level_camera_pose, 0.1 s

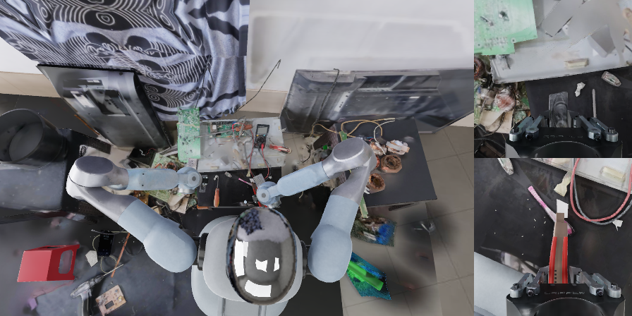R 121 1293 203, -4 99 10, 91 -1 42, 31. L -167 1264 281, 10 98 18, 99 -8 -10, 27. Camera 1340, 0 95 31, 100 0 0
R530823301496599510591499542031 L458816320510598518599492490027

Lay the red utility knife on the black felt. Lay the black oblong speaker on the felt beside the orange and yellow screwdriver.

R527823299497600510596500528000 L458820316509598517599492491000
